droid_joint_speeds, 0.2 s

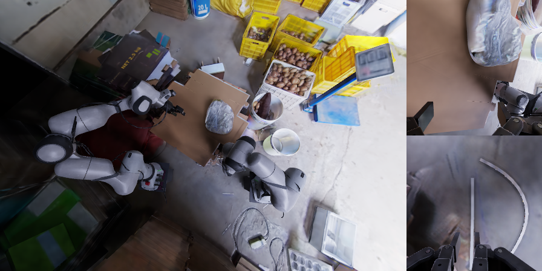R joints 59 68 1 -134 14 199 125, 201 -198 81, 3 -9 -100, -98 -18 -2, 24. L joints 87 45 -105 -140 15 133 -22, 429 232 614, -8 -54 -84, -13 -83 54, 88. Camera 63 -2 1476, 25 6 -97, 10 -99 -3

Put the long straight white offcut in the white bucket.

[-0.14, 0.36, 0.04, 0.29, -0.16, 0.11, 0.01, 0.73, 0.00, 0.00, 0.00, 0.00, 0.00, 0.00, 0.00, 0.00]
